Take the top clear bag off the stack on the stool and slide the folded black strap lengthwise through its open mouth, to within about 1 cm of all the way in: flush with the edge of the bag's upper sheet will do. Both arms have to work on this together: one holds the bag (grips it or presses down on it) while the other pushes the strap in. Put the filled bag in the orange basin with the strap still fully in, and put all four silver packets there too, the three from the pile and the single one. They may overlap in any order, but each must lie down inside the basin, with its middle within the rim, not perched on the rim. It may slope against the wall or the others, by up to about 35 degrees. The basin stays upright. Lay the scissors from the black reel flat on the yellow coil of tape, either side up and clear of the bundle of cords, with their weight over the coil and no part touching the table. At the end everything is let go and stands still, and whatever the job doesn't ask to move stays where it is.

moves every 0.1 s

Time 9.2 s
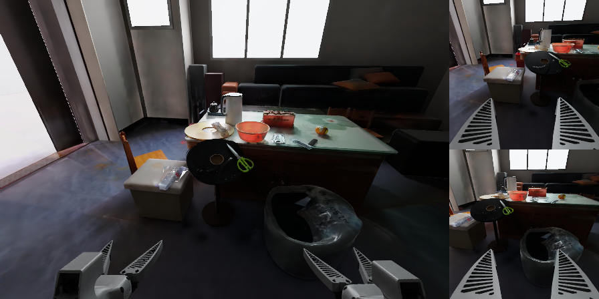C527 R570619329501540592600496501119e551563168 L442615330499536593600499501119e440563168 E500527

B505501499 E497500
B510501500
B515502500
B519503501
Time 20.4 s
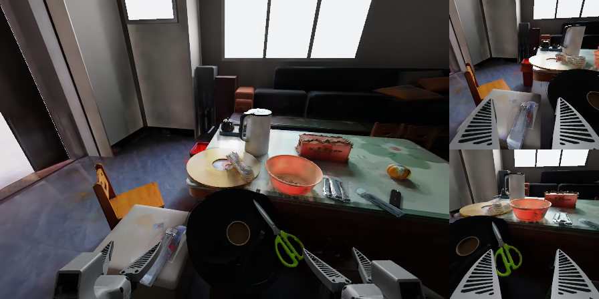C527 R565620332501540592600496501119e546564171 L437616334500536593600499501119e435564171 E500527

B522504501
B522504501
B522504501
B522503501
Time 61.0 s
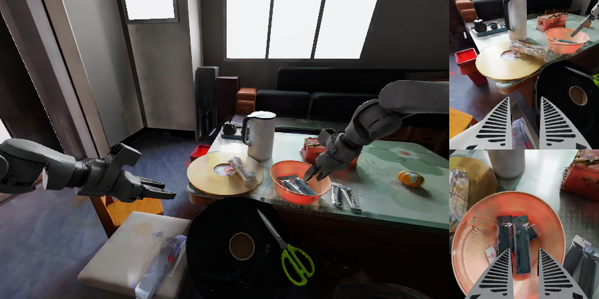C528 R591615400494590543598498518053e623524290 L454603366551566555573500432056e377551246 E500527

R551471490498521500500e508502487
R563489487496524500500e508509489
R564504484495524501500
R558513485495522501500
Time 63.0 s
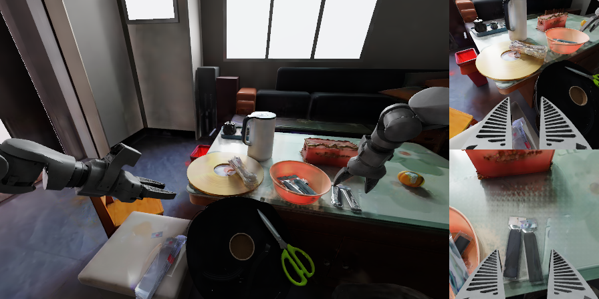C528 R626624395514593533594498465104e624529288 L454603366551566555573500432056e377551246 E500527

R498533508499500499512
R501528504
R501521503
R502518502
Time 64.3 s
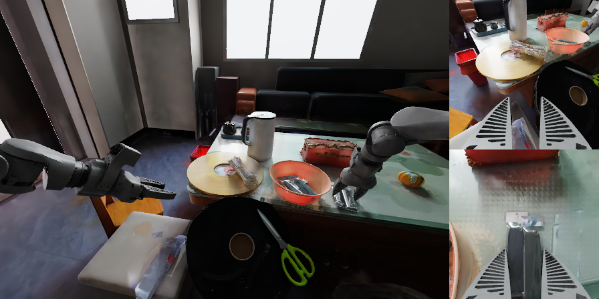C528 R627636397515594532594497466068e622533292 L454603366551566555573500432056e377551246 E500527

R500497501501500500460
R499497501500500500460
R500497501
R500498501
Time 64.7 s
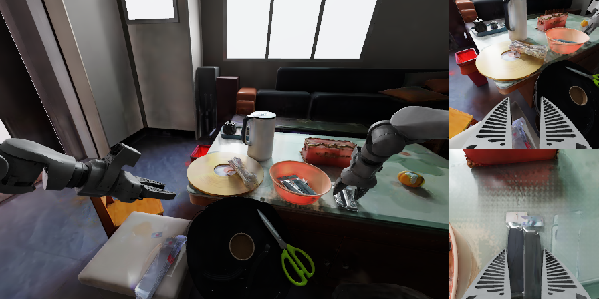C528 R627635397515593532594496465068e622533292 L454603366551566555573500432056e377551246 E500527

R498499500
R498499501
hold
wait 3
R500487500
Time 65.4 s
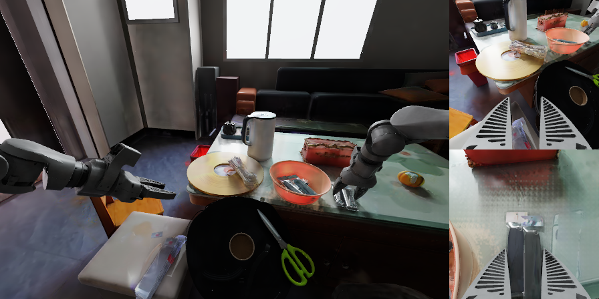C528 R627635397515594532594497465068e622532292 L454603366551566555573500432056e377551246 E500527

R500475500
R500456501501497500490
R500444501501495500490
R485443505501493500490
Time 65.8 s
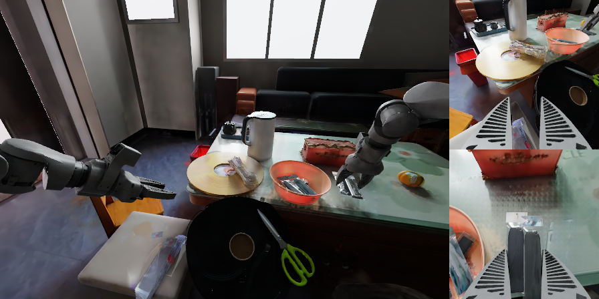C528 R625618397513594532595497470068e622527292 L454603366551566555573500432056e377551246 E500527

R469449507501492500490e494486506
R446469510501490500490e491492511
R435491508500491499490
R429500508499491499490
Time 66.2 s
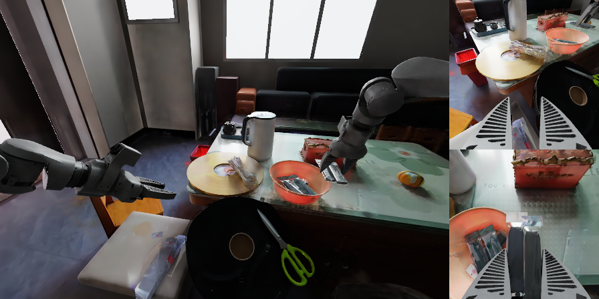C528 R604607401509593535598497482068e618523296 L454603366551566555573500432056e377551246 E500527

R428499510500491500490
R436511510500491500490
R445523509499492499490
R469537505499495499490
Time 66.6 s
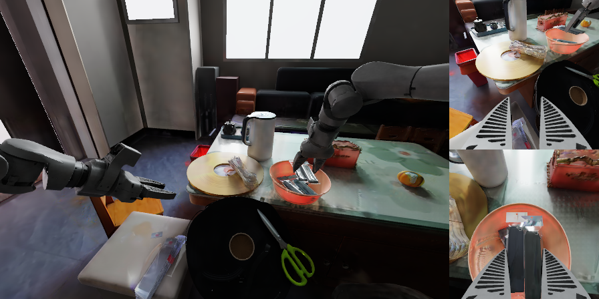C528 R581611405505593536600498493068e612523303 L454603366551566555573500432056e377551246 E500527

R489545502500497499490
R501540499
R503532497
R503517499
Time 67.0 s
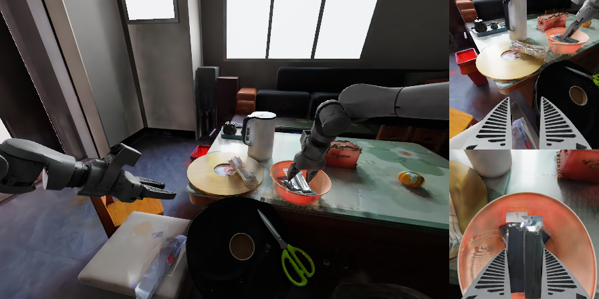C528 R579623406504593536600497495068e611527304 L454603366551566555573500432056e377551246 E500527

R503509498
R503504500
R503504500
R503504500
R503504499
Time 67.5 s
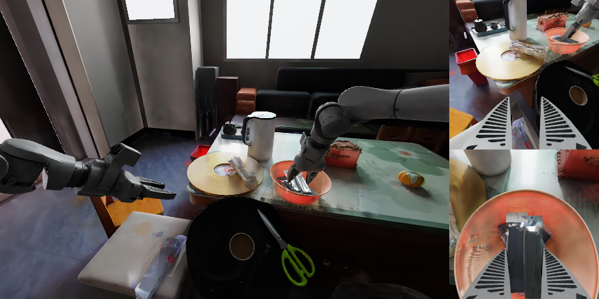C528 R579624406505593536600497495068e611528304 L454603366551566555573500432056e377551246 E500527

R502503499
R501502500
hold
hold
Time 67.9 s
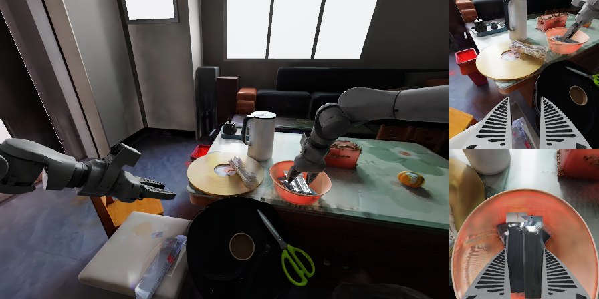C528 R579624406505593536600497495068e611528304 L454603366551566555573500432056e377551246 E500527

hold
hold
R500498500500500500518
R500497499500499500518
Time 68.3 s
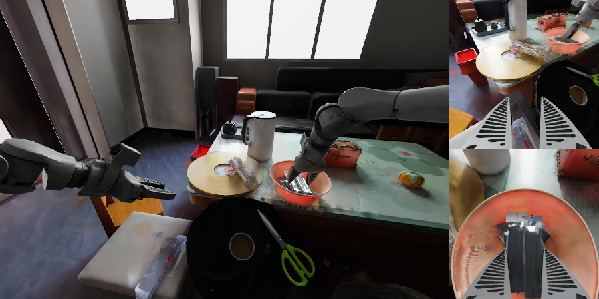C528 R579624406505593536600497495074e611528304 L454603366551566555573500432056e377551246 E500527

R500486498500498500517
R500475496501497500500
R495462487503494499500
R489454478503491498500
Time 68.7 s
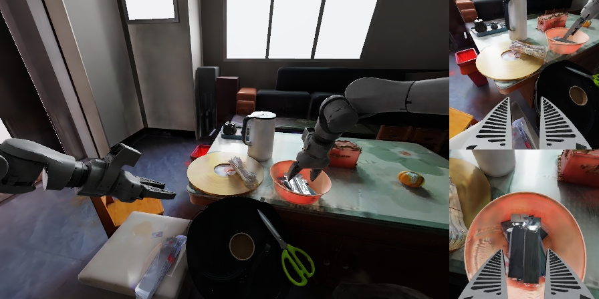C528 R579616401504593537600495501083e615525300 L454603366551566555573500432056e377551246 E500527

R481466462504488497500
R474482450505487497500
R472493442505487497500
R471494440505487497500
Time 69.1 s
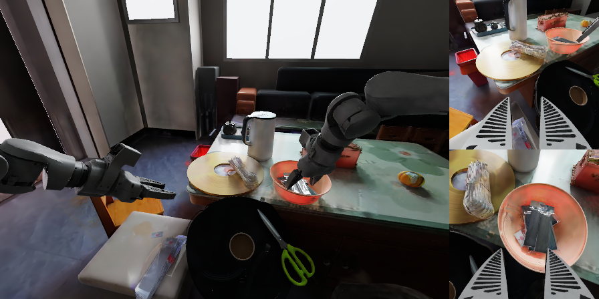C528 R569611381502591542598489519083e624524288 L454603366551566555573500432056e377551246 E500527

R470498440505487497500
R470502441505487498500
R472513445505487498500
R474523449505487497500
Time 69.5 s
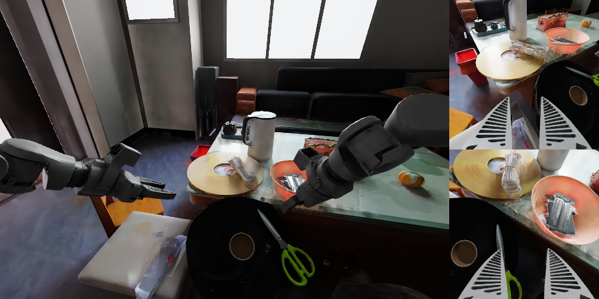C528 R558614359498587549592482536083e630530276 L454603366551566555573500432056e377551246 E500527

R477531454503489498500e506515480
R480535457502490498500e504513484
R484520475503493499500
R488516480502495499500
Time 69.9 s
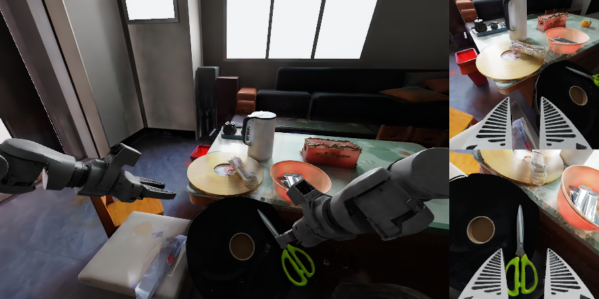C528 R551626345494586551586478546083e631536271 L454603366551566555573500432056e377551246 E500527

R495510489
R498505494
hold
hold
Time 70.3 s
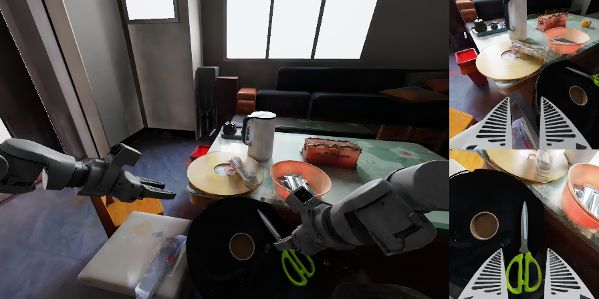C528 R550628343494586551585478548083e631537270 L454603366551566555573500432056e377551246 E500527

hold
R499508504500501501460
R499516509500501501460
R498525511499501500477
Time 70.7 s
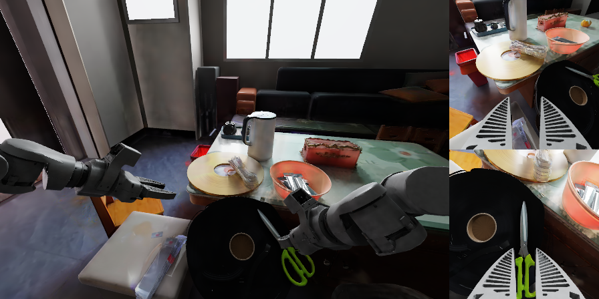C528 R550632346494585552586478546040e631537272 L454603366551566555573500432056e377551246 E500527

R498529513e493491524
R497525511e492490522
R497516513
R498510510
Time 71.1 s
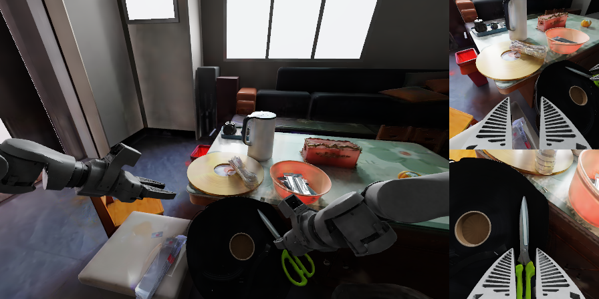C528 R549640350494586551586478546041e628535280 L454603366551566555573500432056e377551246 E500527

R499509505
R498506504
R499505503e497491507
R499502502e498491505
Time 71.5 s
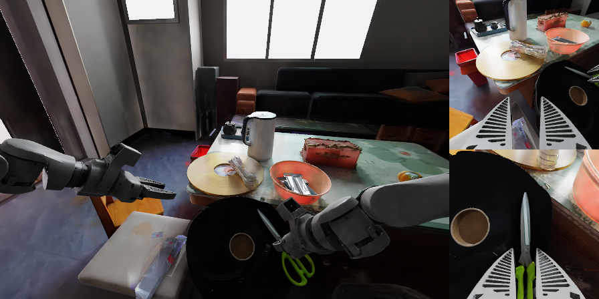C528 R549643351494586551586479546041e627534282 L454603366551566555573500432056e377551246 E500527

R500500500 B500500500
hold
R501495498
R501494498
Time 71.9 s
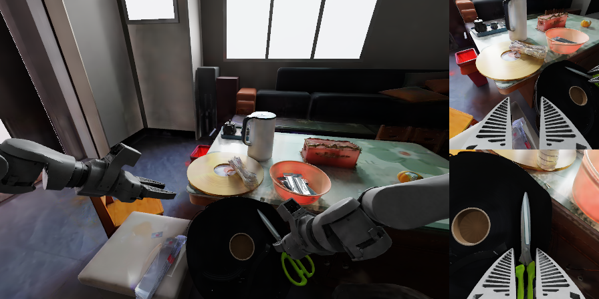C528 R549643350494586551586478546041e627533282 L454603366551566555573500432056e377551246 E500527

R501495499
hold
hold
hold
hold
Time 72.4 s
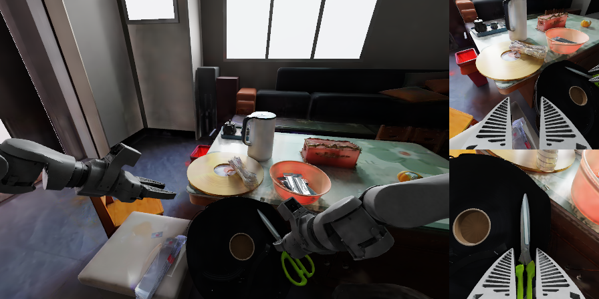C528 R549642350494586551586478546041e628533281 L454603366551566555573500432056e377551246 E500527

hold
hold
hold
R500500502499500500495
R499500504499501500495
